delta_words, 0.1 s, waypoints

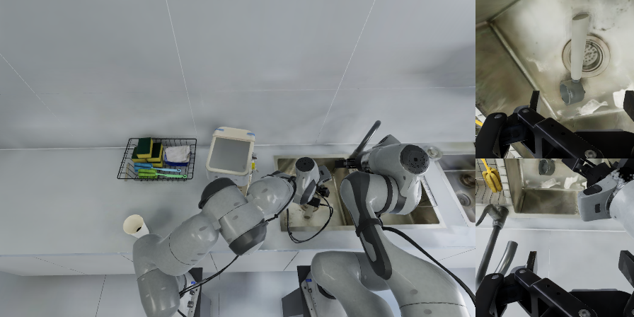R 404 799 491, -1 87 50, -100 1 -3, 88. L 361 1147 537, 33 94 9, -84 25 47, 88. Camera 1194, -1 84 54, 100 1 0

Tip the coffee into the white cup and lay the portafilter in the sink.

done
